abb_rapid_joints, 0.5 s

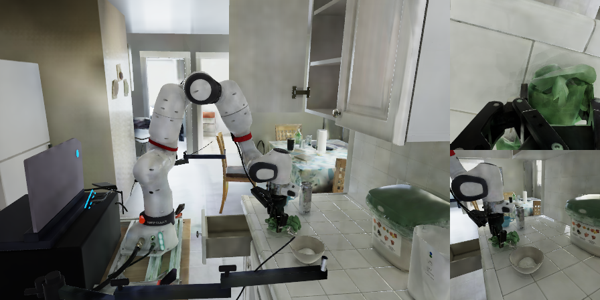R joints -13 16 14 -140 0 157 -12, 483 19 34, -1 6 -100, -20 98 6, 49. Camera 130 -1042 646, 12 96 -24, 99 -12 0
MoveAbsJ [-12.9,16.1,13.6,-140.4,-0.2,156.5,-11.9], vmax, fine, tool0;
g_MoveTo 48.6;

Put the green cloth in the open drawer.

MoveAbsJ [-14.0,14.8,14.8,-140.0,1.6,154.3,-13.2], vmax, fine, tool0;
g_MoveTo 49.0;
